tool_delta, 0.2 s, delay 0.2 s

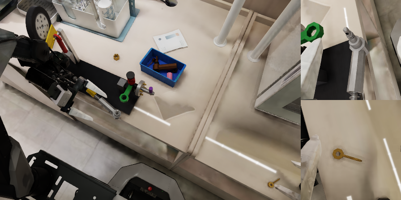R 399 629 28, -53 69 49, 69 1 72, 79. L -165 575 226, 82 47 -33, -53 41 -74, 79. Camera 695, 0 92 39, 100 0 0

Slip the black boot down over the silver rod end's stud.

R435550448496489503501 L511515514526517501501
